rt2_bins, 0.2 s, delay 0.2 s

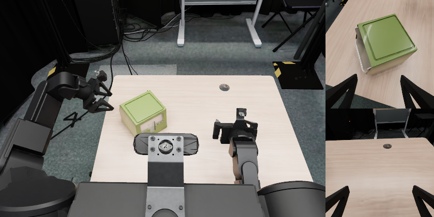R 443 -222 125, 92 2 -39, 1 -100 -3, 99. L 496 223 178, 19 -70 -69, -97 -25 -2, 68. Camera -94 -10 846, 64 4 -77, 3 -100 -3

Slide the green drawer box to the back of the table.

0 128 128 128 128 128 128 2 133 127 130 137 129 98 104
